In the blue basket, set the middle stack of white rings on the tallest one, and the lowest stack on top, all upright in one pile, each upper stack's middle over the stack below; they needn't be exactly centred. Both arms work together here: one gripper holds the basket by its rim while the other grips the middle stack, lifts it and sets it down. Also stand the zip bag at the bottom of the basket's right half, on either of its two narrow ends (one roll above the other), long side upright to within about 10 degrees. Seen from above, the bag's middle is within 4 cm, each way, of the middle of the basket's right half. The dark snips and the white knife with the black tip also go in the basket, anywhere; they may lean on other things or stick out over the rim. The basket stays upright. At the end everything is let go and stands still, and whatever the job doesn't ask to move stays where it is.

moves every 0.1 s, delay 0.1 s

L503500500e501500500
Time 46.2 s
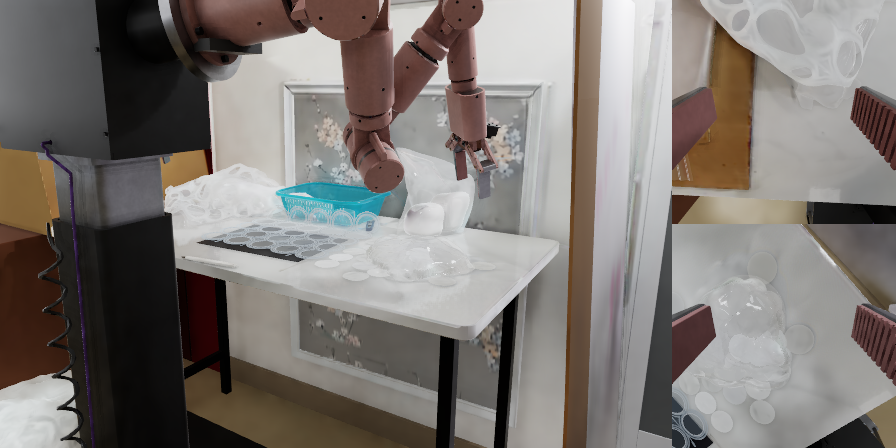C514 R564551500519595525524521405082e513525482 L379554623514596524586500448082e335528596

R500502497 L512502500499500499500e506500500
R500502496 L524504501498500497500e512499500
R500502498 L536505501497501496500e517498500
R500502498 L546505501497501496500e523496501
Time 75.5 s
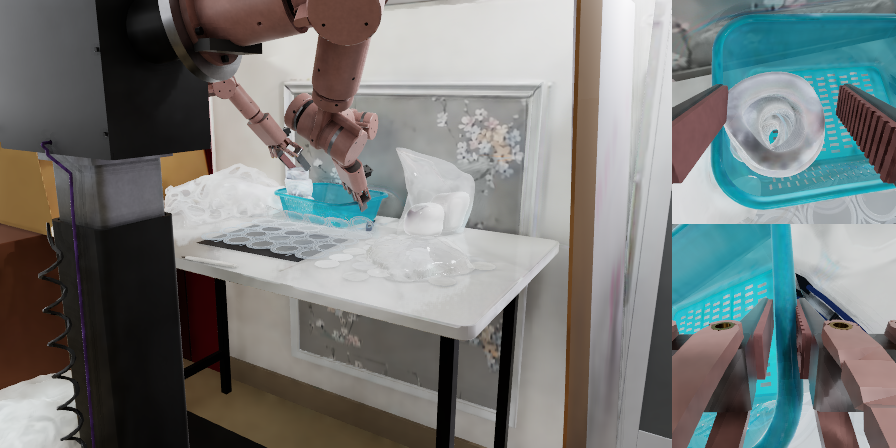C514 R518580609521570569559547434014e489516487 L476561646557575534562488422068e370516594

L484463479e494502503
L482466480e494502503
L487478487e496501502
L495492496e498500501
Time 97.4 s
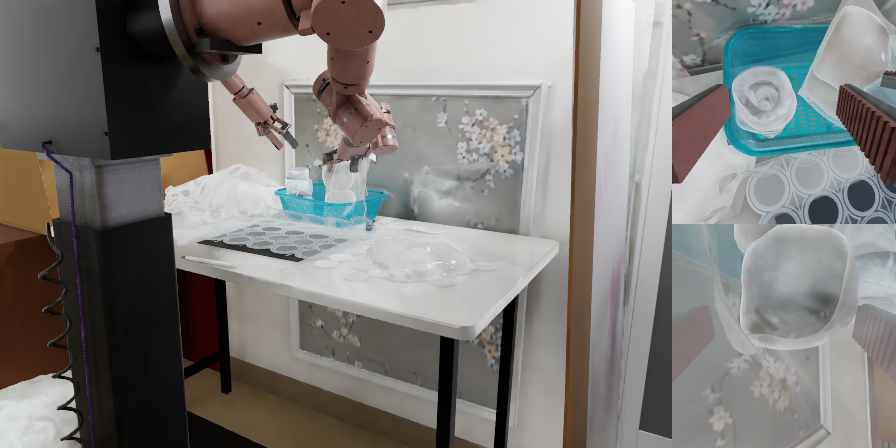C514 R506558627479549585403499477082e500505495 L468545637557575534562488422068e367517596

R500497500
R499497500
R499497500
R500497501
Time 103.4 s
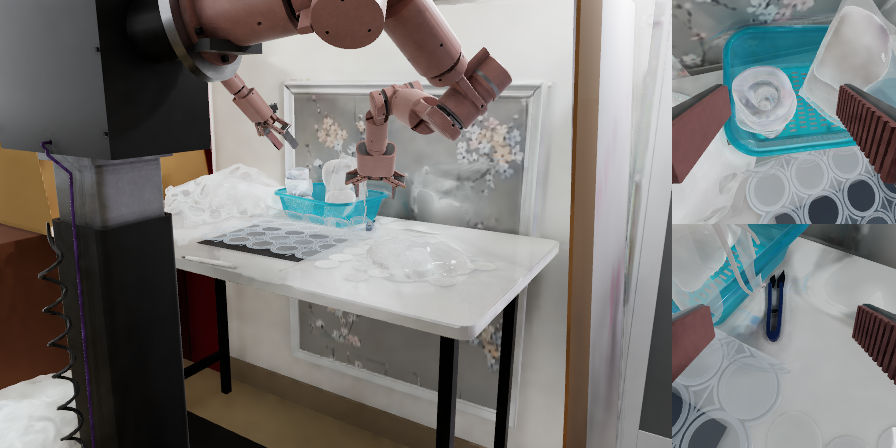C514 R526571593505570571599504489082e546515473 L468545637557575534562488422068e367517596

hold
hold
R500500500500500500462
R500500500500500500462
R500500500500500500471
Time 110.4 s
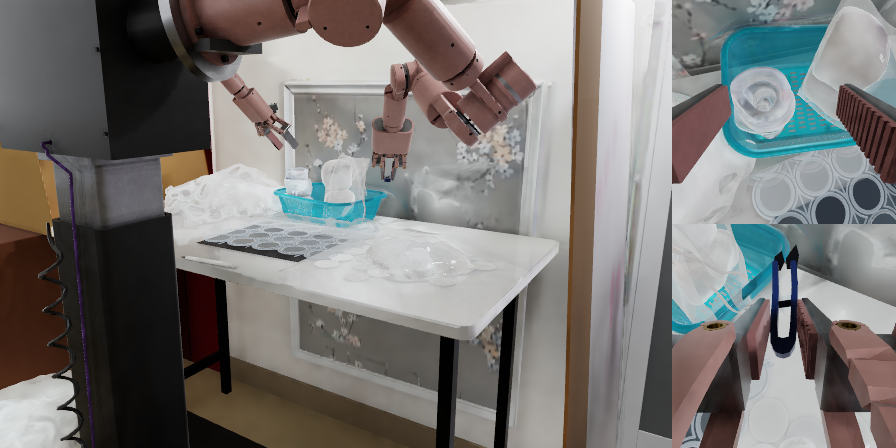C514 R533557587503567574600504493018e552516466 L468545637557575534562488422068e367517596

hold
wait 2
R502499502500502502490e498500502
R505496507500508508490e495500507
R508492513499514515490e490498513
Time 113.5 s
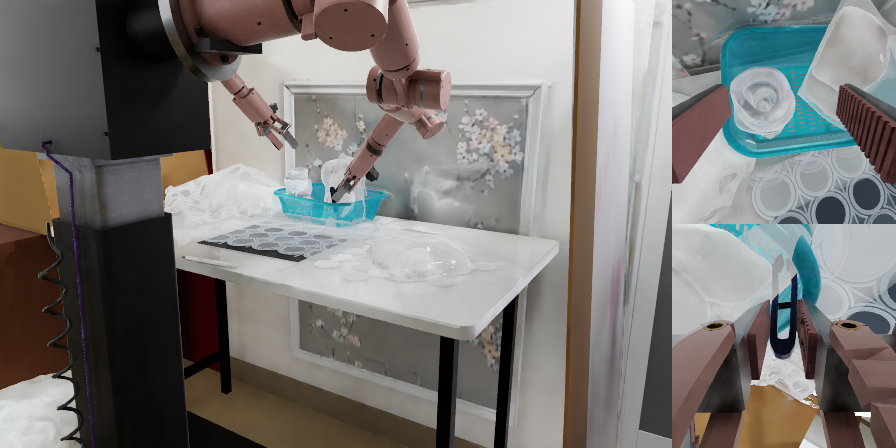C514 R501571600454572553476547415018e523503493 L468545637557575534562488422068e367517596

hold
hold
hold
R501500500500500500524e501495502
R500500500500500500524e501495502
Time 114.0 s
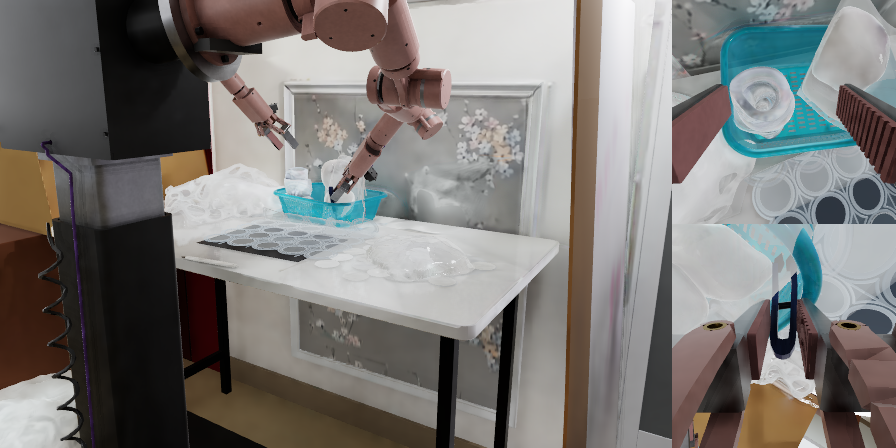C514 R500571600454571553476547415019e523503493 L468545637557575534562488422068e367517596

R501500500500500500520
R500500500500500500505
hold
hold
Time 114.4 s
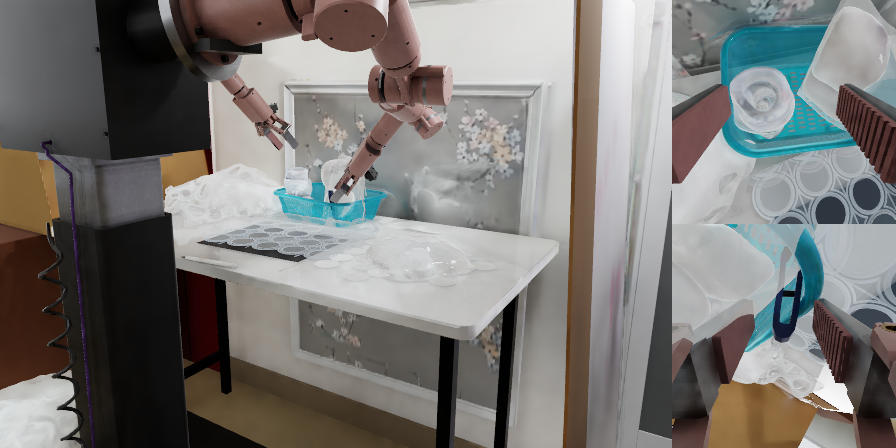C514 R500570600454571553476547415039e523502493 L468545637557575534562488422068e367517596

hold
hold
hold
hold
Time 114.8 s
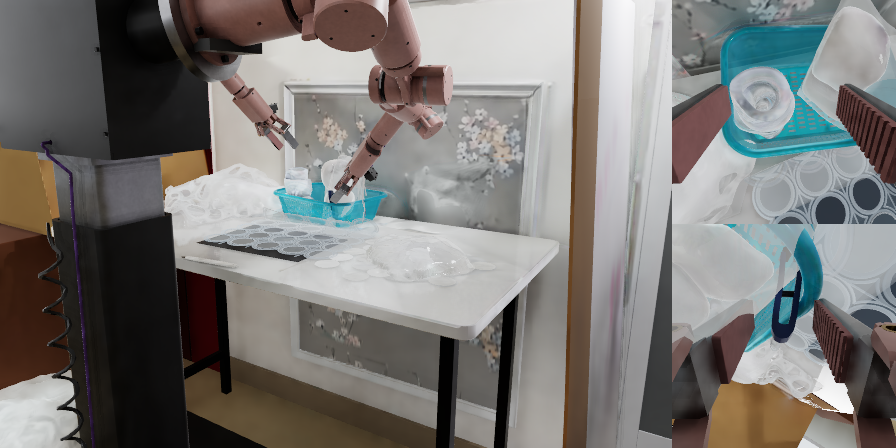C514 R500571600454571553476547415040e523502493 L468545637557575534562488422068e367517596

hold
R502496500e502496501
R505486500500500501500e504499500
R511475498501500502500e505504497
R514466495e507510494
R517463489501500501500e509511492
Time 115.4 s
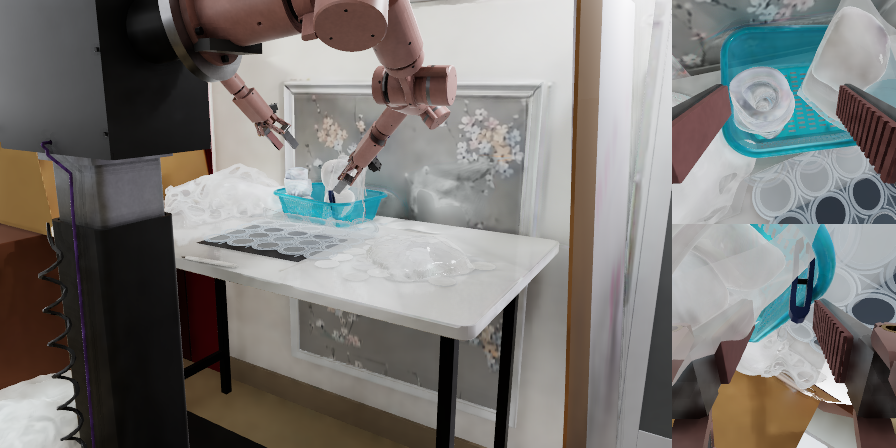C514 R503563599452570553475547415040e525503492 L468545637557575534562488422068e367517596

R517462483e510512491
R517468478500500499500e510513491
R515474477499500498500e508510492
R511482480499500498500e506507494
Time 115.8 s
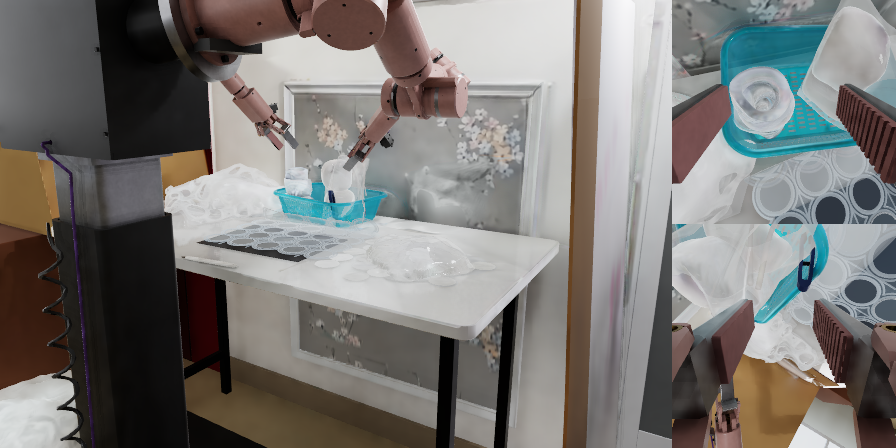C514 R509548591452570553475547415040e529508489 L468545637557575534562488422068e367517596

R507490488e504505496
R503496495e502502498
hold
hold
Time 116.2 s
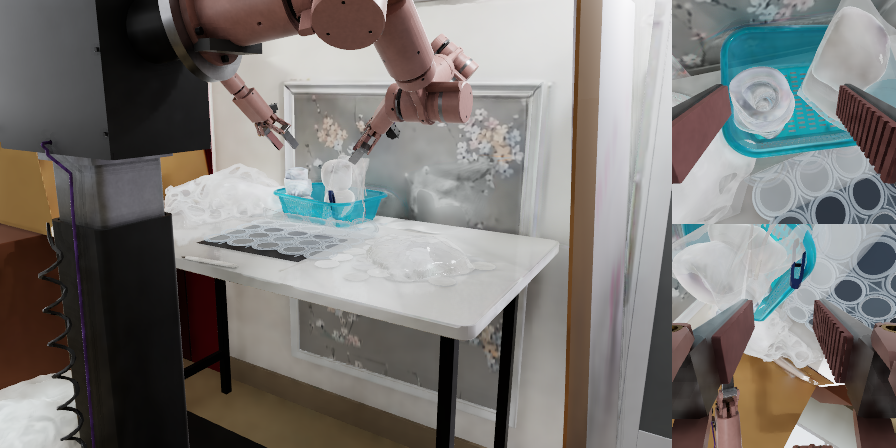C514 R512544587453571552476547415040e530510487 L468545637557575534562488422068e367517595

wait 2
L499503492500502501500e500502498
L497513473502508505500e498508495
L494526447504515509500e496514491
L488536422504523512500e494520486
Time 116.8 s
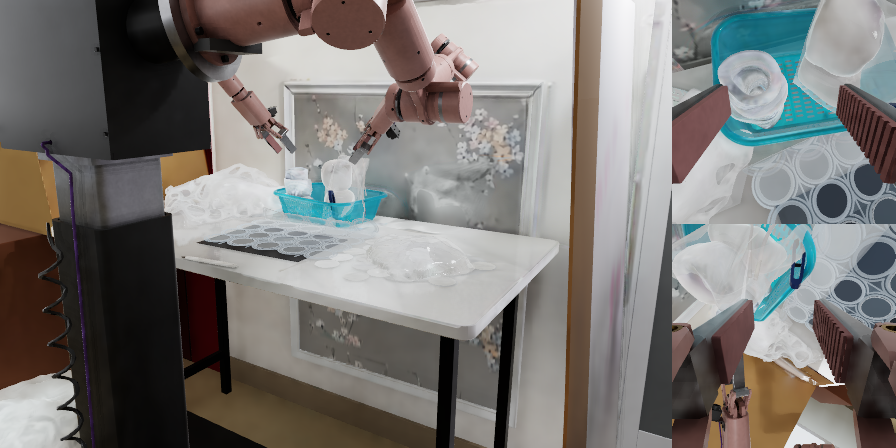C514 R512544587453571552476547415040e530510487 L467549629555577531556493418068e366519594

L479541404504529514500e492525481
L469540391504532514500e491527478
L459536384502535512500e489528475
L449529386500536510500e486528473
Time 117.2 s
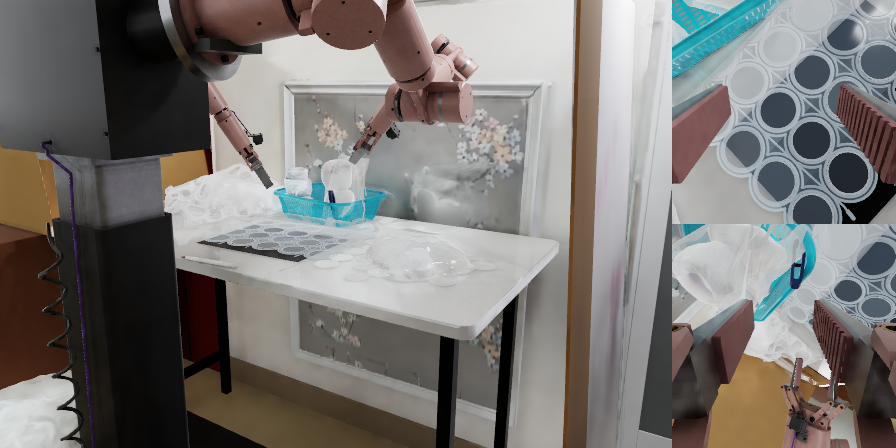C514 R512544587453571552476547415040e530510487 L456565588549586513515507401068e363529586

L444520395498535508500e487525472
L445511408497532506500e488522473
L450504426496526504500e490517476
L461499446496520502500e492512481
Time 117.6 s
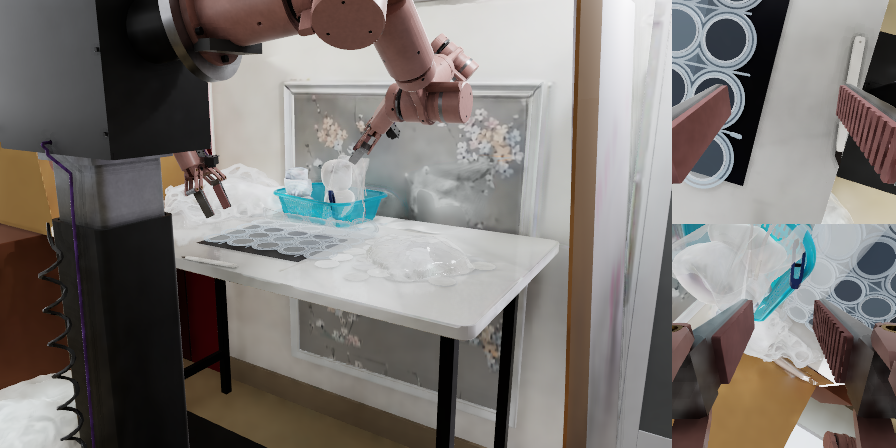C514 R512544587453571552476547415040e530510487 L433572546539591490466504406068e358539576

L476498469497512501500e495507488
L491499488499504501500e498503495
L498500497
hold
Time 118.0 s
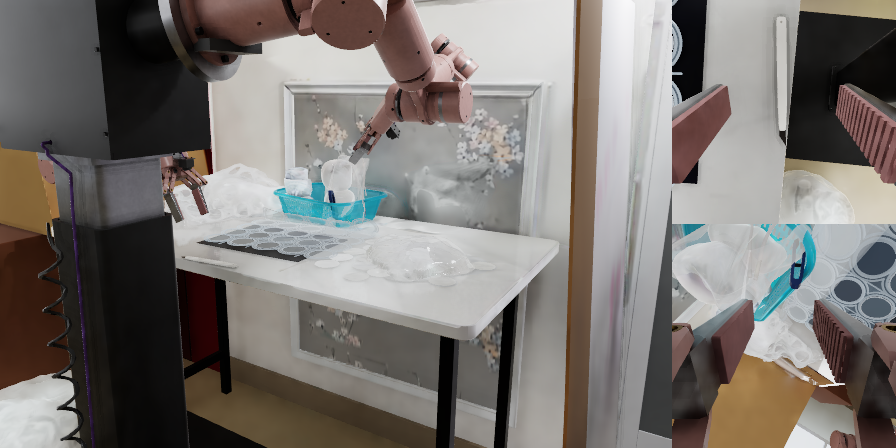C514 R512544587453571552476547415040e530510487 L425572535536592481453500412068e356542571

hold
hold
L500500500500500500461
L500500500500500500461
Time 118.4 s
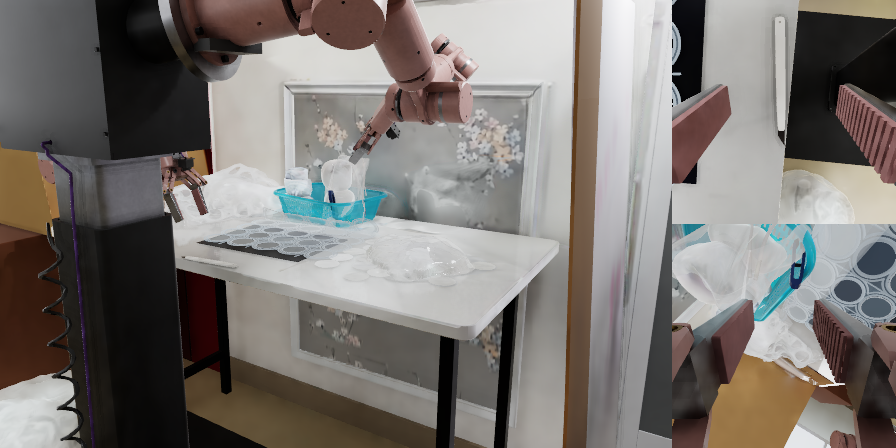C514 R512544587453571552476547415040e530510487 L425572535535592481452500412063e356542571

L500500500500500500472
L500500500500500500491
hold
hold
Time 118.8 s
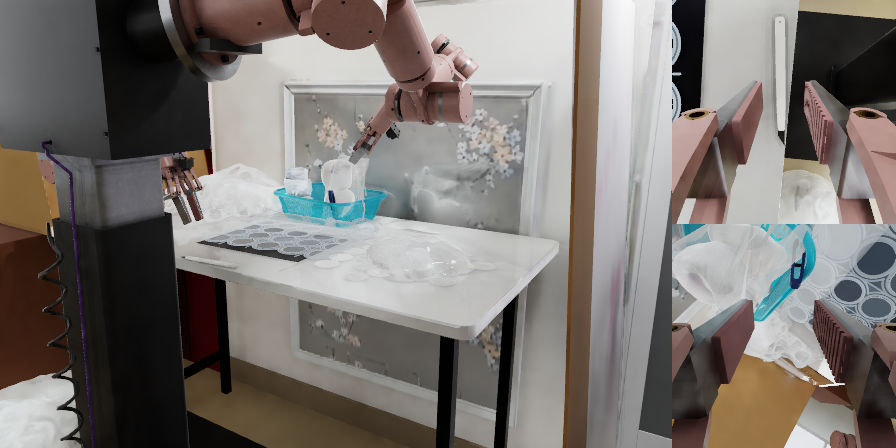C514 R512544587453571552476547415040e530510487 L425572535535592481452500412028e355542570

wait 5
L501511500498499500500e489505496
L502538500496498501500e468515487
L496560503497498502500e453519478
L490553505498498503500e459514480
L492525503e481506491
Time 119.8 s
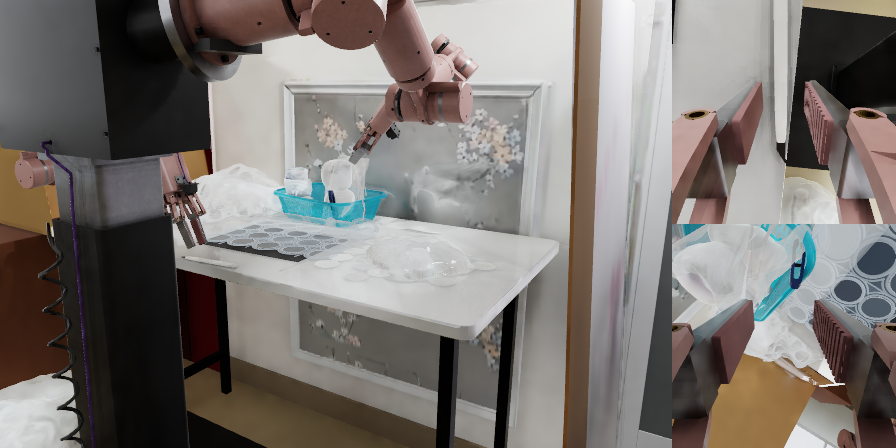C514 R512544587453571552476547415040e530510487 L425588535535591478454497411028e345547566

L498505501
hold
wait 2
L500501500
L500502501
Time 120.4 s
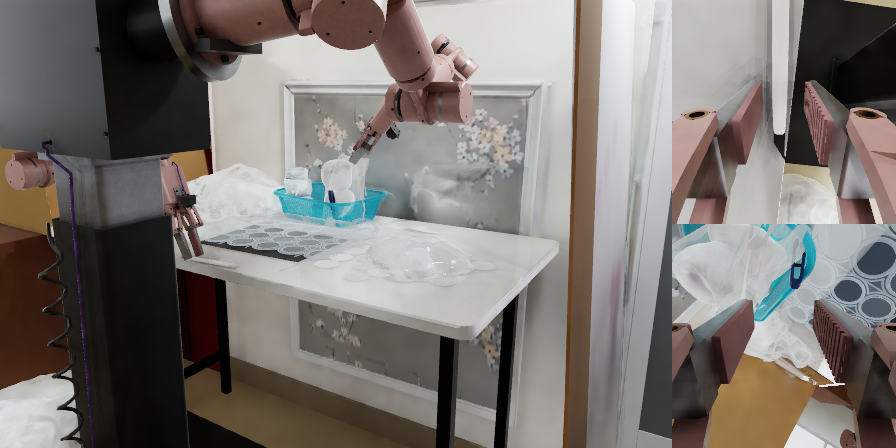C514 R512544587453571552476547415040e530510487 L423592536533592478455495411028e341548564

L501502501e499504484
L501502501e499505480
hold
L500501500
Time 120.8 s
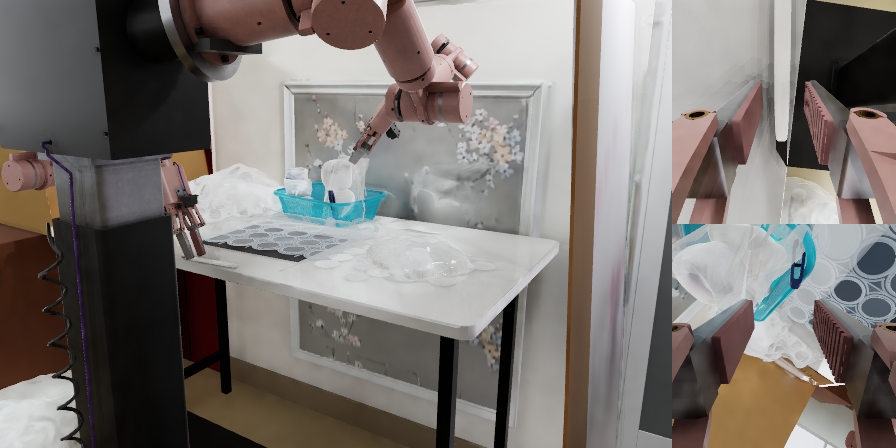C514 R512544587453571552476547415040e530510487 L424592536534591478455495411028e341549559

L500502500e499503487
L500502500e499503483
L500502499
L500500500
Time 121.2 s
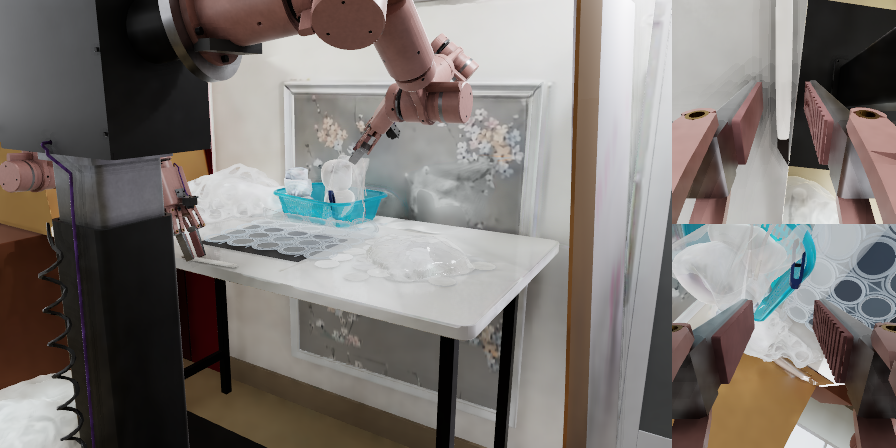C514 R512544587453571552476547415040e530510487 L424592536534591478454496411028e341550555

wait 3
L499499500
L499498500
hold
hold
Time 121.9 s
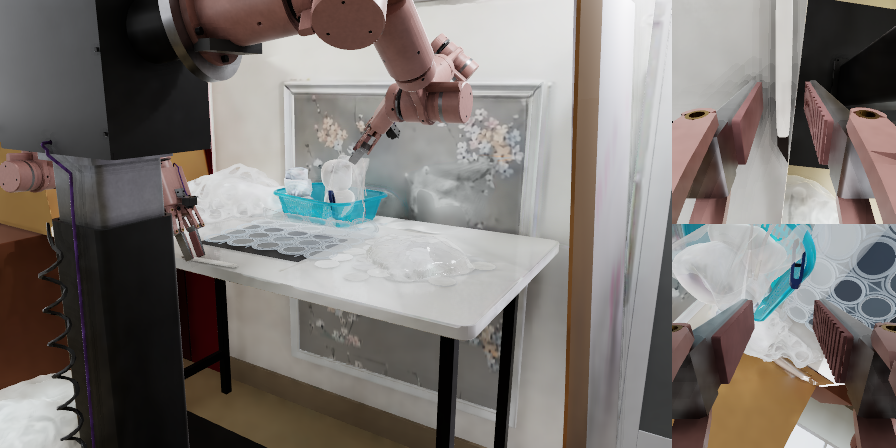C514 R512544587453571552476547415040e530510487 L424592536534591478455495411028e341550555

L500500500500500500495
L500500500500500500495
L500499500500500500493
L500499500500500500493
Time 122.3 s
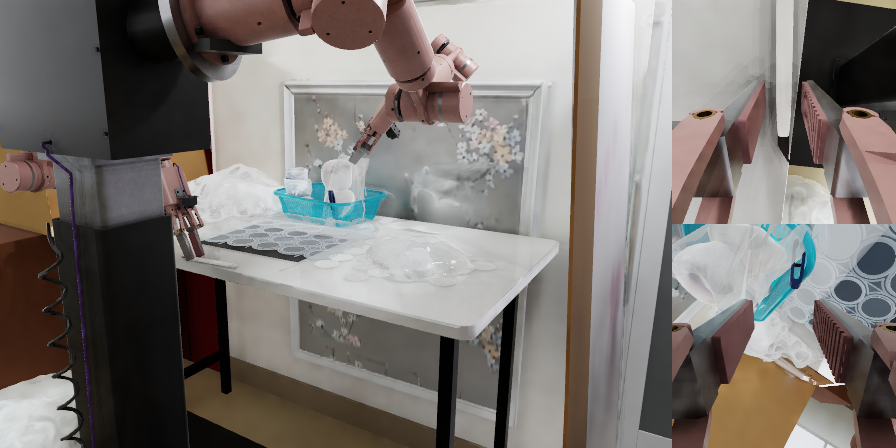C514 R512544587453571552476547415040e530510487 L424592536534591478455496411024e341550555

L500500500500500500493
L500500500500500500493
L500500500500500500493
L500500500500500500494
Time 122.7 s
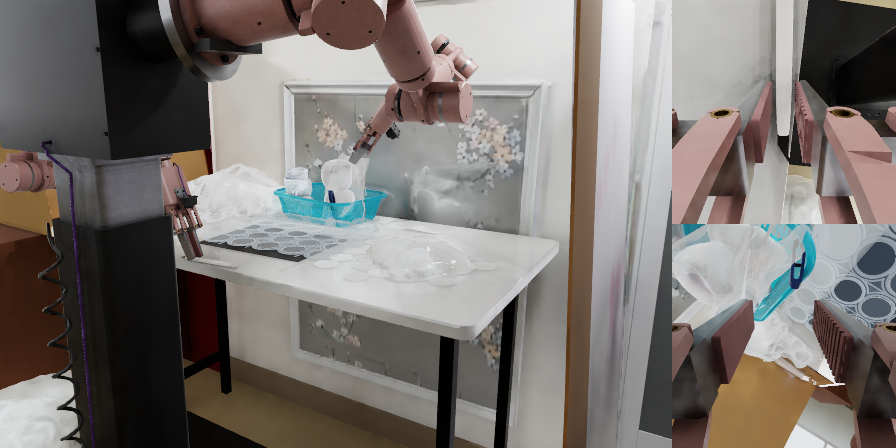C514 R512544587453571552476547415040e530510487 L424592536534591478455496411014e341550555

L500500500500500500495
L500500500500500500495
L500500500500500500495
L500500500500500500495
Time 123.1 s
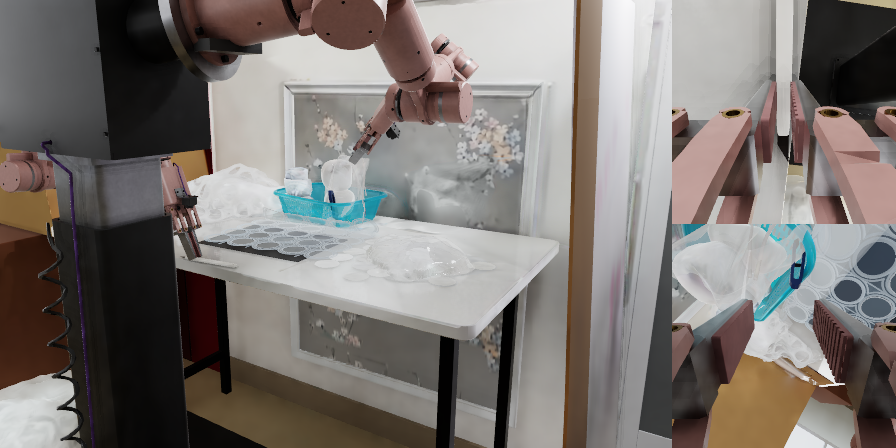C514 R512544587453571552476547415040e530510487 L424592536534591478455496411009e341550555

L500500500500500500506
hold
hold
hold
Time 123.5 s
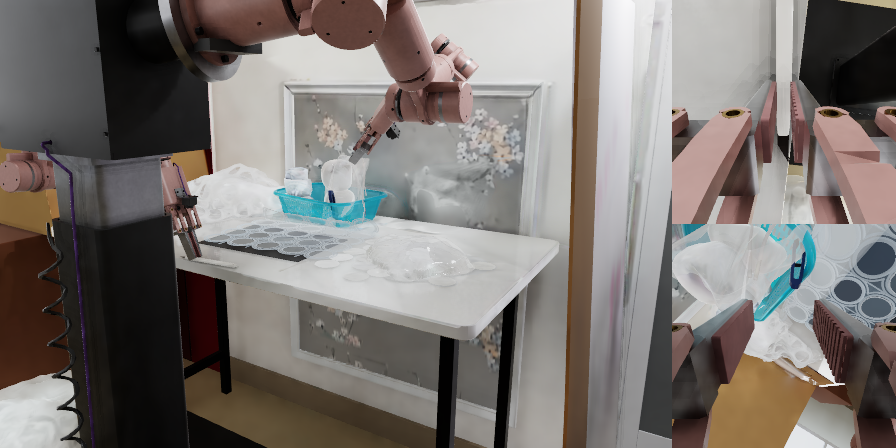C514 R512544587453571552476547415040e530510487 L424592536534591478455496411009e342550555

hold
L502498505500499500500e503499503
L507492517499497502500e513496510
L515482531498494503500e527491519
L522469540497491503500e536485526
L525456542496491502500e542479529
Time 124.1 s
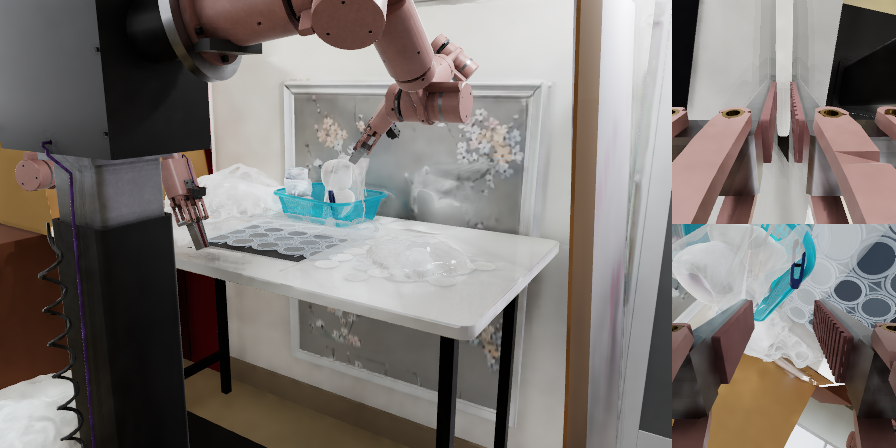C514 R512544587453571552476547415040e530510487 L427587545532592478461491408009e349547560

L526446537494492500500e543474529
L524441528492494498500e541472525
L520442519493496497500e536472520
L514451511494498497500e528476515
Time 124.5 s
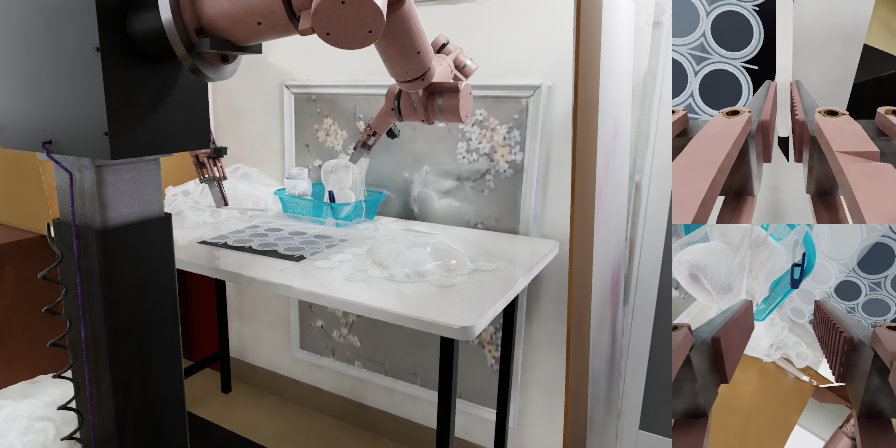C514 R512544587453571552476547415040e530510487 L436565558534590472470482406009e365537571

L508469505496500498500e517484508
L504488502e507493503
L501498501
hold
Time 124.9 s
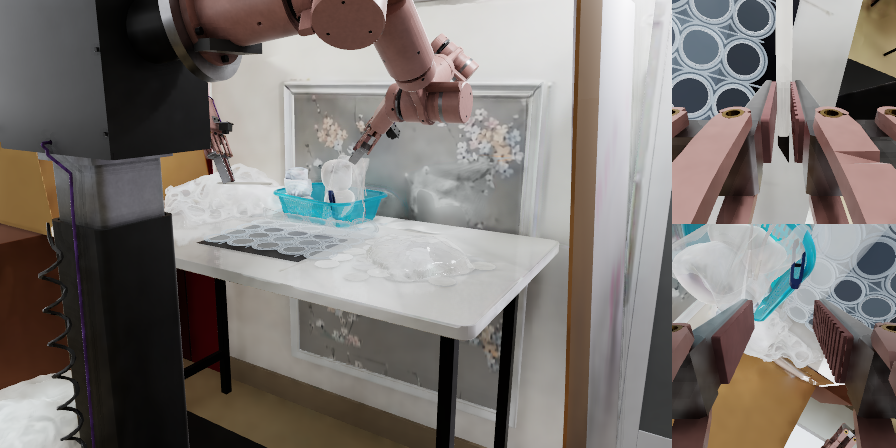C514 R512544587453571552476547415040e530510487 L439555560536588468471478407009e372531574

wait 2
L503499501499497500500e500500500
L508499506495491501500e500499501
L515498512489483502500e500498501
L522496518483475503500e501497502
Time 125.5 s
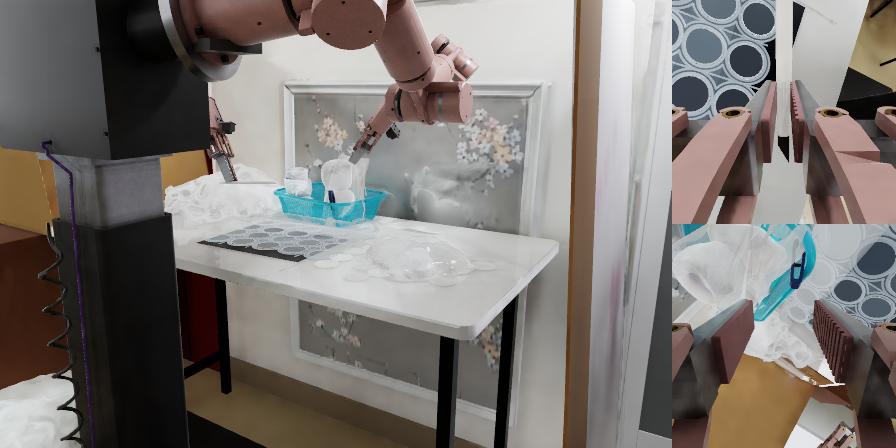C514 R512544587453571552476547415040e530510487 L441555561537587467477475406009e372531574

L527495525477469504500e500497503
L531494531472464504500e500497503
L532493537469461504500e500497502
L532492542465460504500e501496501
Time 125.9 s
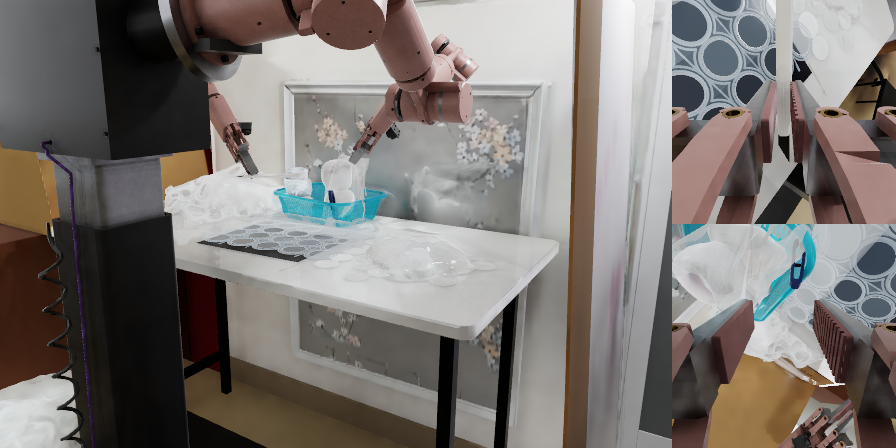C514 R512544587453571552476547415040e530510487 L452552571550577459520444419009e372530575

L530492546462460503500e502496501
L527492548461461502500e502497500
L523493548461464501500e502496500
L519495545462469500500e503496500
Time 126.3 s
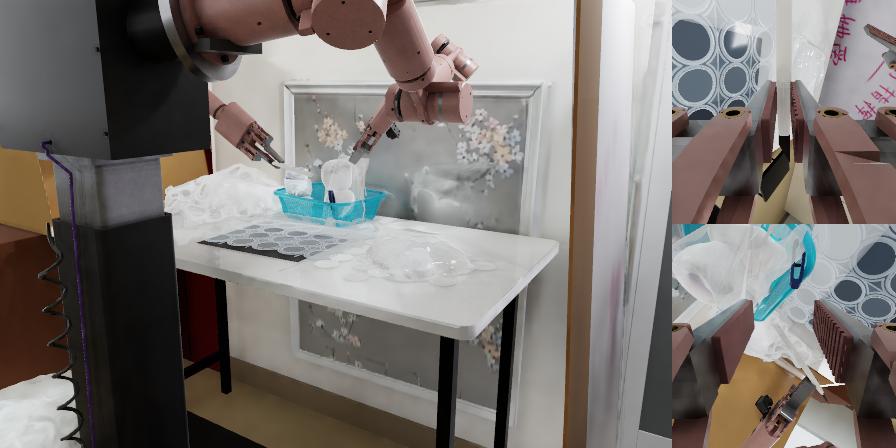C514 R512544587453571552476547415040e530510487 L467549592575553460556417494009e373528576

L514497540466474499500e503496500
L510497534471478499500e503497499
L507499525478484499500e502498500
L504500515488492499500e501498501
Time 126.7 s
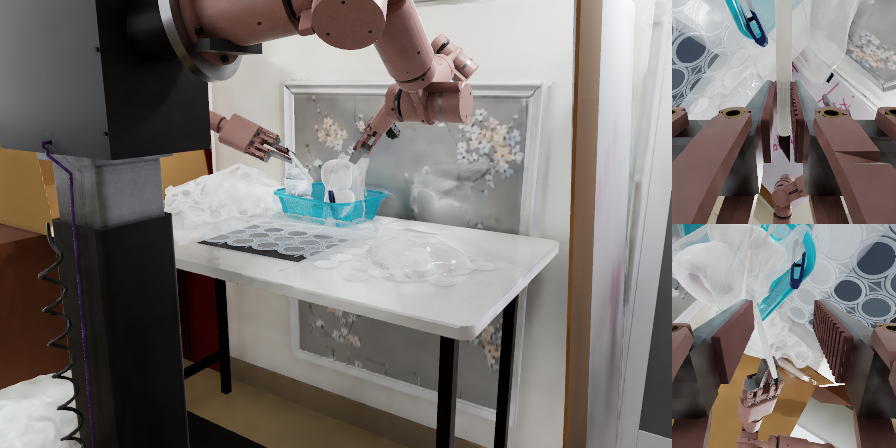C514 R512544587453571552476547415040e530510487 L472547608588535469546428552009e374527575

L501500506495497500500e501498501
hold
hold
hold
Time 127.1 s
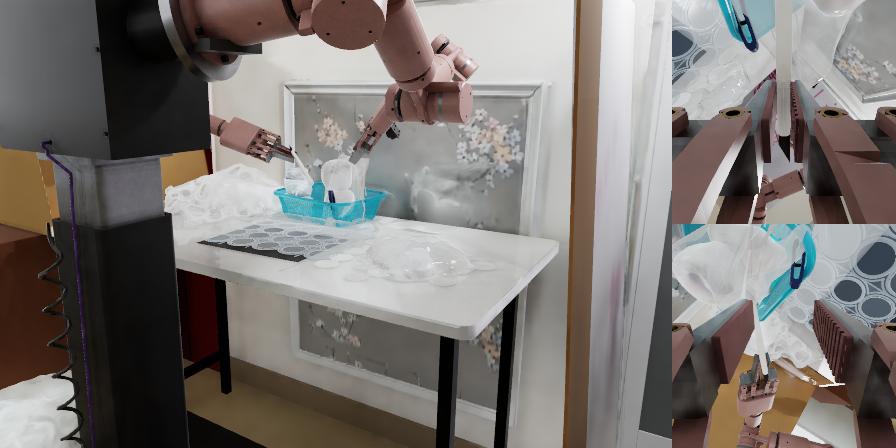C514 R512544587453571552476547415040e530510487 L473547611590532471543433560009e374526576

hold
L501501500e500500501
L503505501501501499500e499498504
L506511503e499495509
L508516504500502499500e498493513
L508520505e498490517
L507524507e497489517
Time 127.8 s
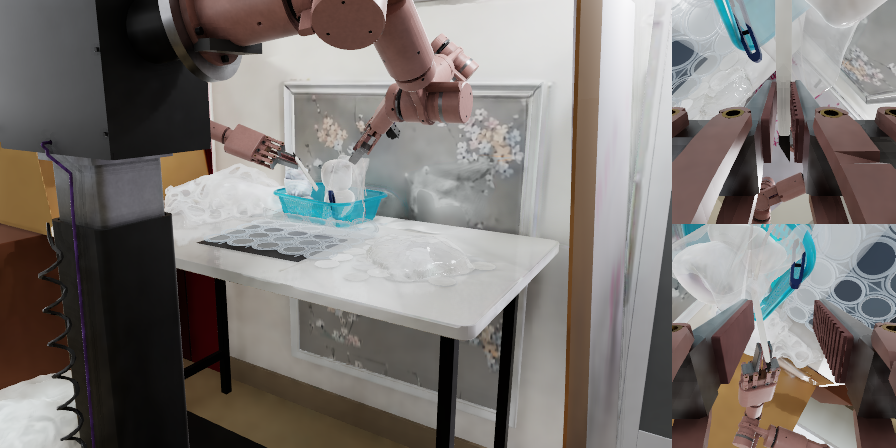C514 R512544587453571552476547415040e530510487 L476553612590531469543432559009e373524579

L505526507e497489517
L502526507e497488517
L499524507499499501500e497489515
L498521506499498501500e497492511
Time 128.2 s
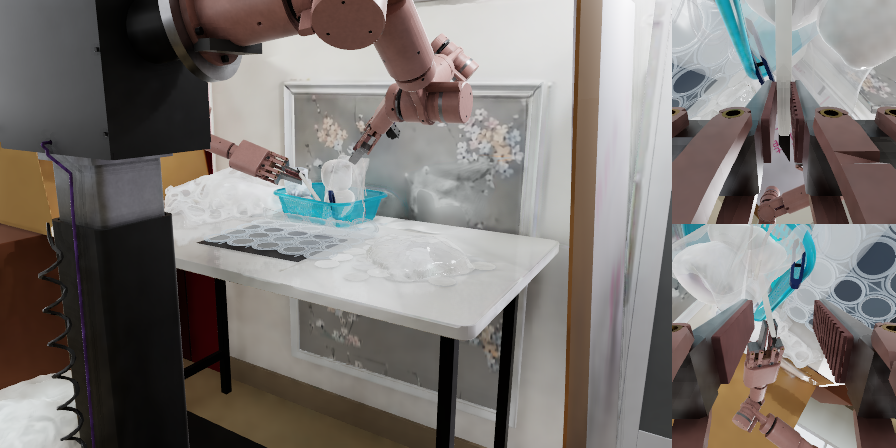C514 R512544587453571552476547415040e530510487 L478562614590531469543432559009e372520586

L498517504500498501500e498494507
L498511503e499497504
L499503501e499498502
hold
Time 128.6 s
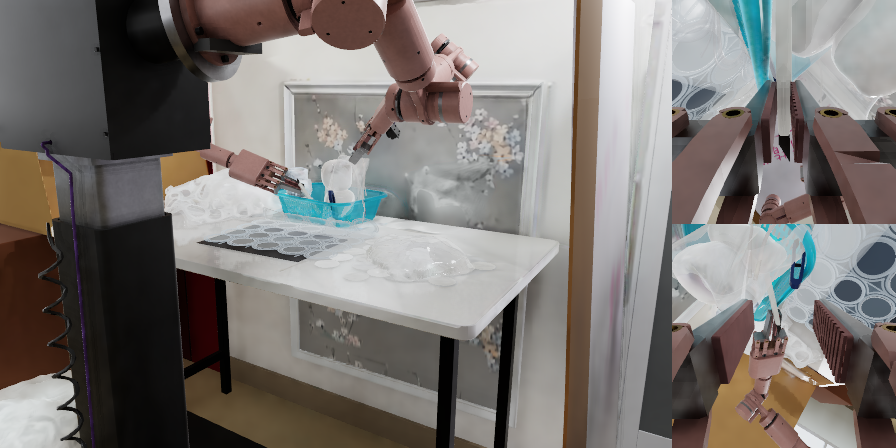C514 R512544587453571552476547415040e530510487 L477569617590532471543432560009e371517589

hold
hold
hold
hold
L500501500500500500514
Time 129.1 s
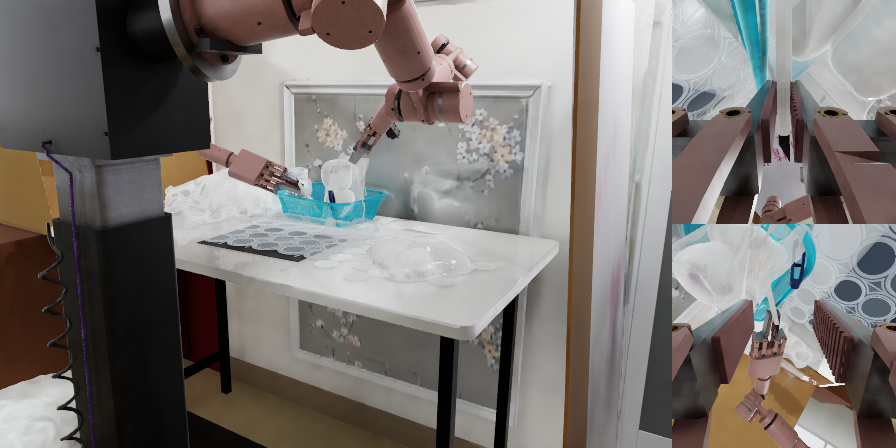C514 R512544587453571552476547415040e530510487 L476569617590532472543432560009e371517590

L500500500500500500514
L500500500500500500510
hold
hold
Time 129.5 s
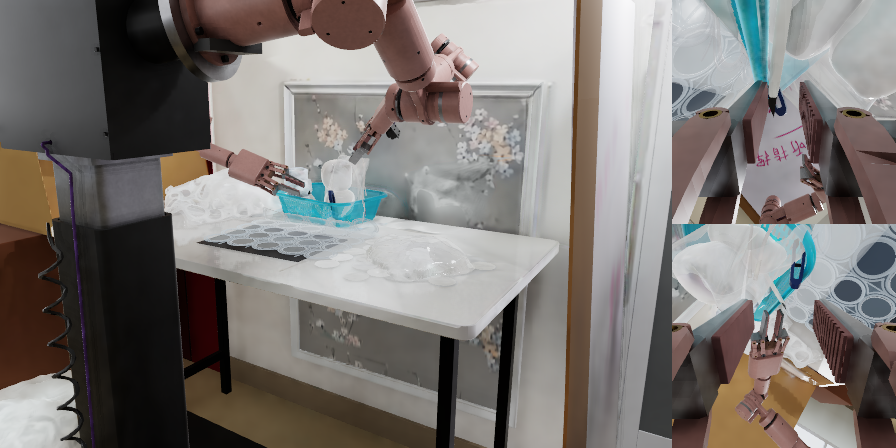C514 R512544587453571552476547415040e530510487 L476569617590532472543432560021e371517590

hold
hold
hold
hold
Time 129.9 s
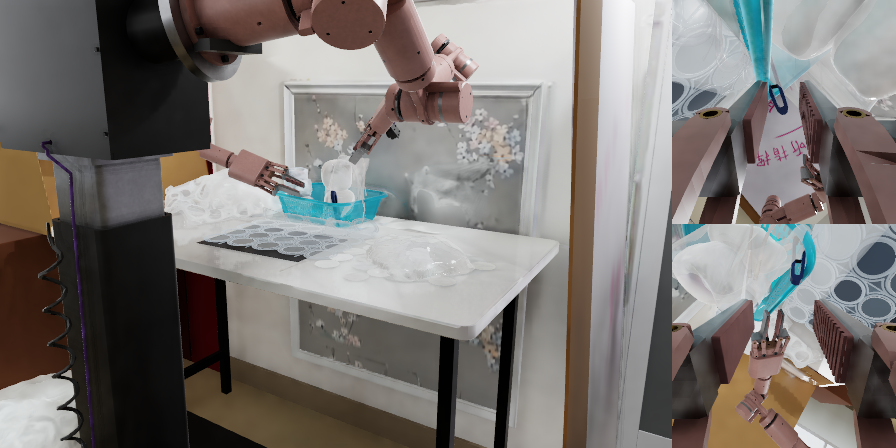C514 R512544587453571552476547415040e530510487 L476570617590532471543432560021e371517590

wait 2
L499500500501501501500e500500500
L497499499505503501500e501501499
L495498499510507502500e501502498
L492497498515510504500e500501499
L488498498519512505500e502504496
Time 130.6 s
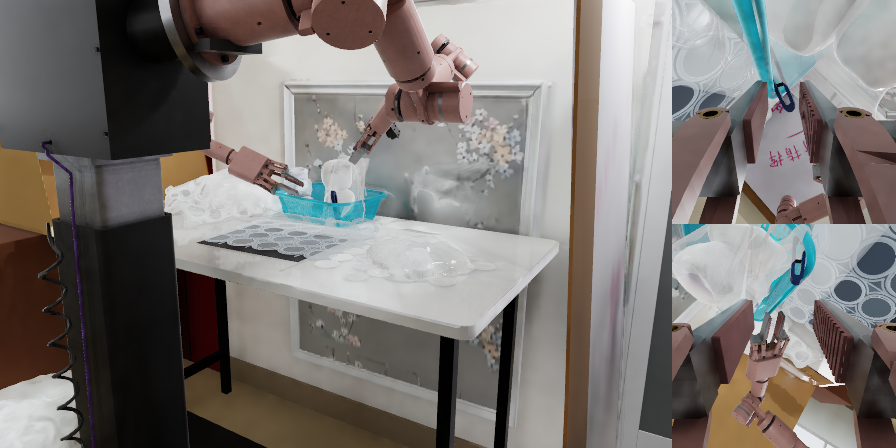C514 R512544587453571552476547415040e530510487 L475569617587538469548428549021e371517589

L487496500522513506500e502503496
L484496501524514507500e501503497
L482494504525514508500e501503497
L482491506526514508500e502502497
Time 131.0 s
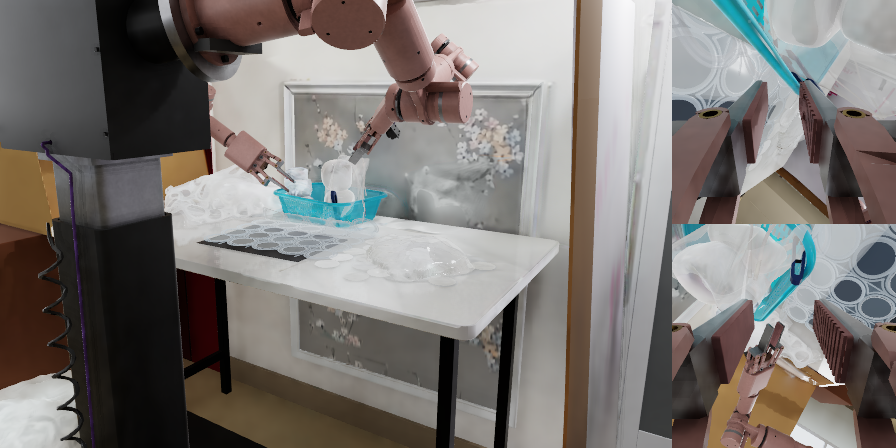C514 R512544587453571552476547415040e530510487 L468567617576556468562423513021e372518588

L482487508527513508500e502503497
L482483510526511508500e502503496
L483481510524509507500e502503496
L485478509522507506500e502502496
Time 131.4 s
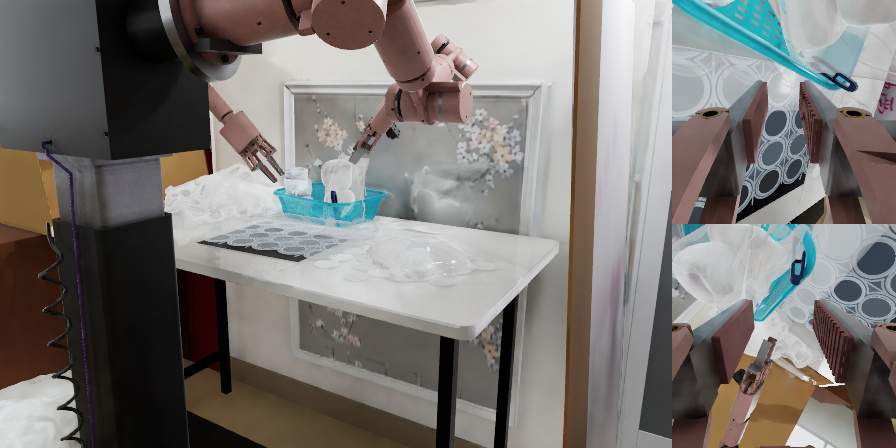C514 R512544587453571552476547415040e530510487 L460561621564575482570434472021e373520586

L486478508520506505500e502502497
L489478507517505504500e502502497
L491481505514503503500e502501498
L493485503510501502500e501502498
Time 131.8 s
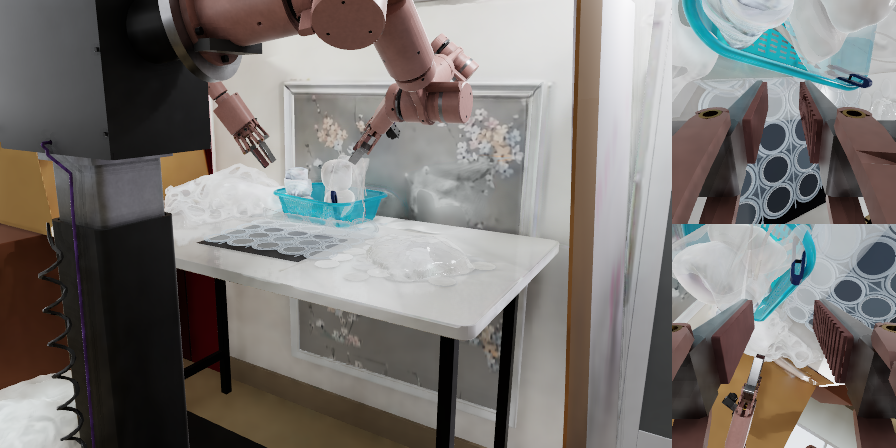C514 R512544587453571552476547415040e530510487 L455552624557582499571450450021e374521585

L496492501505501501500e500501499
L499497500e500500499
hold
hold
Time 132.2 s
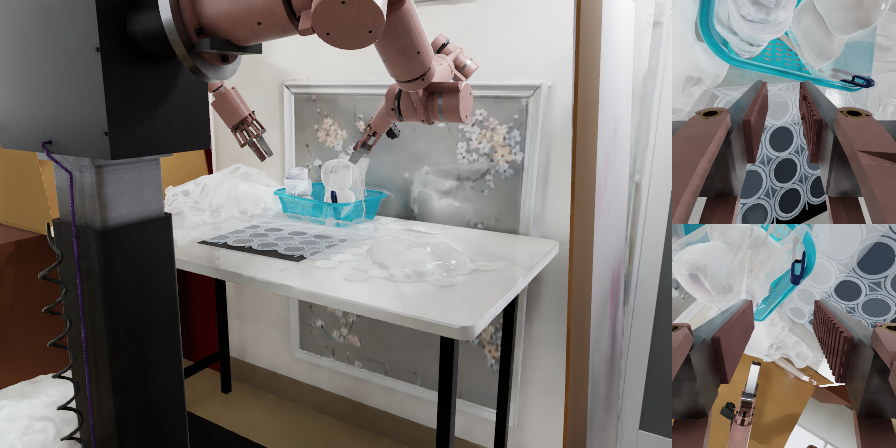C514 R512544587453571552476547415040e530510487 L453549625556583504571454446021e374521585

hold
hold
hold
hold
